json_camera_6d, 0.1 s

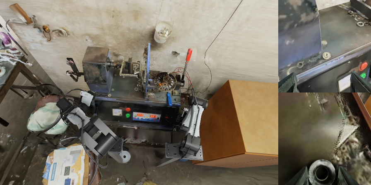R 374 204 1321, 22 -20 95, 94 32 -15, 37. L -254 40 911, 42 -45 79, 87 45 -20, 65. Camera 1266, 2 -48 -88
{"right": {"position": [0.374, 0.204, 1.321], "rotation": [0.271, -0.927, -0.260, 0.937, 0.316, -0.151], "gripper": 0.037}, "left": {"position": [-0.254, 0.040, 0.911], "rotation": [0.265, -0.775, -0.574, 0.870, 0.449, -0.204], "gripper": 0.065}}

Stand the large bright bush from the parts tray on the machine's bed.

{"right": {"position": [0.374, 0.203, 1.323], "rotation": [0.271, -0.927, -0.260, 0.937, 0.316, -0.151], "gripper": 0.028}, "left": {"position": [-0.250, 0.045, 0.913], "rotation": [0.242, -0.786, -0.569, 0.870, 0.436, -0.232], "gripper": 0.065}}
